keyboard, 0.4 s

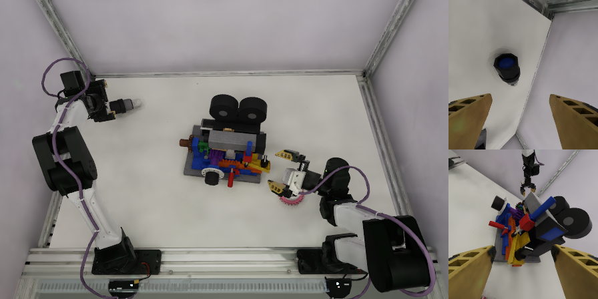R 137 828 404, -87 16 46, 27 -62 74, 79. L -428 846 687, 10 72 69, -17 -67 73, 84. Camera 966, -2 87 49, 100 2 0

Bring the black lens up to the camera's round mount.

L> a8 f6 s2 k1 q1
